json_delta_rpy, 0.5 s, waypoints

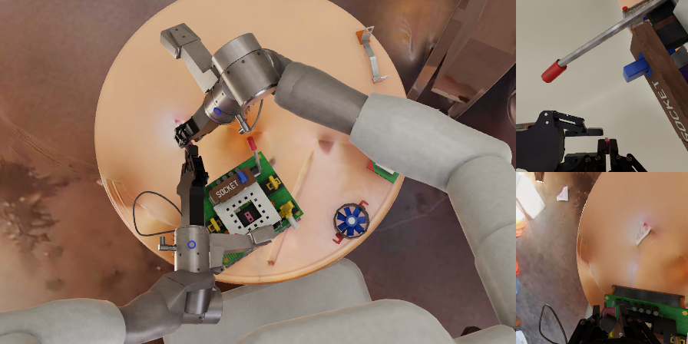R 449 47 210, 1 42 -91, 24 -88 -41, 23. L 431 50 193, 96 -25 -12, 0 42 -91, 5. Camera 113 32 1304, 22 -7 -97, -30 -95 0

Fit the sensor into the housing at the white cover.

{"right": {"position": {"x": 2.8, "y": -58.3, "z": 41.8}, "rotation": {"roll": 2.0, "pitch": -3.2, "yaw": -0.8}}, "left": {"position": {"x": -25.9, "y": -13.7, "z": 32.0}, "rotation": {"roll": 5.2, "pitch": 19.9, "yaw": -9.4}, "grip": 0.00}}
